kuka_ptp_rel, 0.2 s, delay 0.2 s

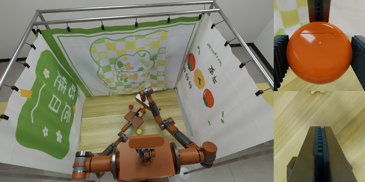R joints 151 -114 -101 -65 -12 126 63, 492 -66 165, 8 -12 -99, -71 -71 3, 0. L joints -83 -90 142 -103 25 13 -21, 462 -36 140, 68 -73 -6, -73 -69 2, 48. Camera -118 41 1395, 54 -3 -84, -8 -100 -2

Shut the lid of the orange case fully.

R: PTP_REL {A1 0.02, A2 0.03, A3 0.00, A4 -0.10, A5 0.01, A6 0.10, A7 -0.02}
L: GRIP(5.9)
